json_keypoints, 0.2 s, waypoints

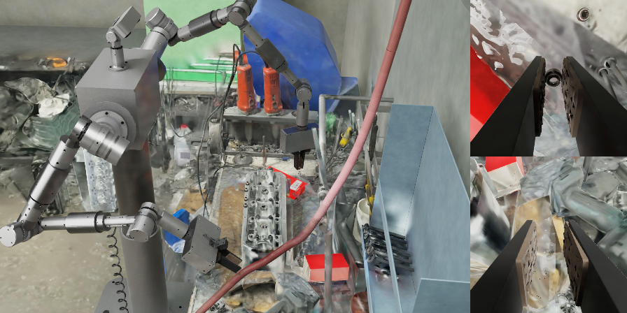R 372 -437 157, 78 2 -62, 0 -100 -2, 19. L 550 184 81, 0 -3 -100, 88 47 -2, 12. Camera 487 -1560 1301, -9 82 -56, 99 10 0
{"right": {"points": [277.5, -439.5, 231.1, 371.5, -417.9, 157.0, 371.6, -456.9, 156.1]}, "left": {"points": [549.8, 187.7, 200.5, 563.9, 191.0, 80.3, 536.0, 176.0, 80.8]}}

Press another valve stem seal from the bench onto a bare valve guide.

{"right": {"points": [277.3, -439.6, 230.9, 371.3, -417.8, 156.9, 371.4, -457.2, 156.0]}, "left": {"points": [535.2, 57.0, 276.8, 547.6, 53.7, 156.8, 523.0, 45.6, 157.3]}}
